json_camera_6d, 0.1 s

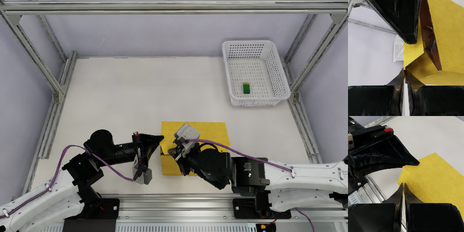R -10 107 734, -74 -38 55, 64 -64 42, 0. L -41 74 775, 97 -13 21, -1 82 57, 3. Camera 954, -1 -51 -86
{"right": {"position": [-0.010, 0.107, 0.734], "rotation": [-0.191, -0.668, -0.719, 0.644, -0.638, 0.422], "gripper": 0.000}, "left": {"position": [-0.041, 0.074, 0.775], "rotation": [0.245, 0.559, -0.792, -0.013, 0.819, 0.574], "gripper": 0.003}}

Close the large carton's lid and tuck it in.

{"right": {"position": [-0.006, 0.108, 0.753], "rotation": [-0.222, -0.648, -0.729, 0.653, -0.654, 0.382], "gripper": 0.000}, "left": {"position": [-0.041, 0.076, 0.765], "rotation": [0.236, 0.539, -0.809, 0.000, 0.832, 0.554], "gripper": 0.000}}
